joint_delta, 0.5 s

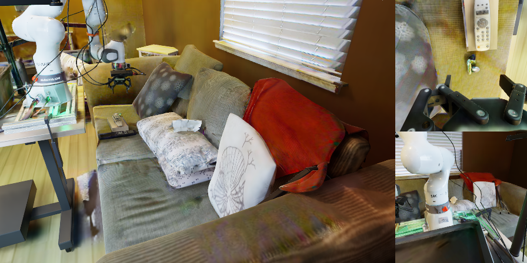R joints 45 41 1 -132 19 171 -63, 331 332 -187, -8 3 -100, -100 2 8, 88. Camera 194 -1394 424, 33 81 -48, 92 -38 0

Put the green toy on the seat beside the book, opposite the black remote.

R500504500505500500500501
